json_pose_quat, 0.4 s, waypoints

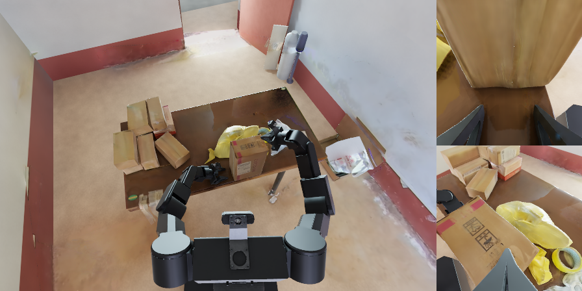R 549 -167 323, 45 71 -54, 85 -53 0, 0. L 514 16 13, 18 -88 -43, -98 -21 1, 54. Camera -107 49 1291, 54 0 -84, -3 -100 -2
{"right": {"position": [0.549, -0.167, 0.323], "rotation": [0.231, -0.766, -0.427, -0.421], "gripper": 0.000}, "left": {"position": [0.514, 0.016, 0.013], "rotation": [0.338, 0.658, -0.531, 0.413], "gripper": 0.054}}

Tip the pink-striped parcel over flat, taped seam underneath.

{"right": {"position": [0.568, -0.211, 0.292], "rotation": [0.246, -0.754, -0.452, -0.409]}, "left": {"position": [0.509, 0.041, 0.060], "rotation": [0.336, 0.654, -0.533, 0.419]}}
